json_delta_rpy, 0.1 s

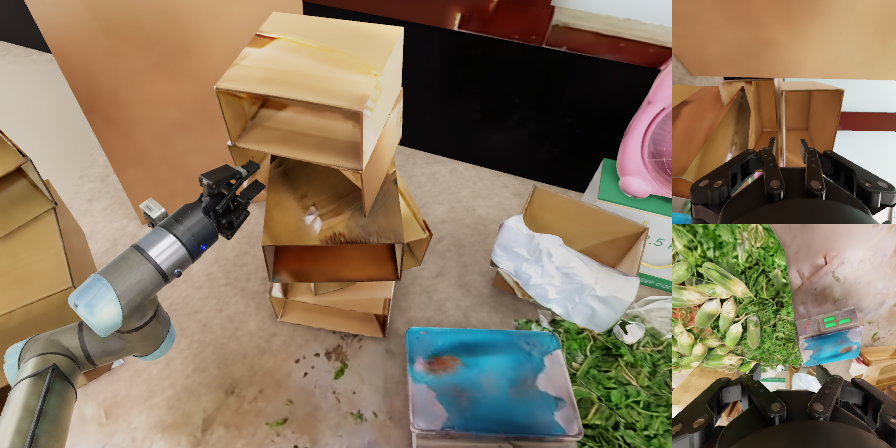R 377 -362 427, 47 -1 -88, -1 100 -2, 87. L 621 377 521, 96 -28 0, 0 0 100, 42. Camera 144 42 1092, 58 24 -78, 35 -94 -2

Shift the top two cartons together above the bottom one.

{"left": {"position": {"x": 20.7, "y": -6.7, "z": -0.3}}}
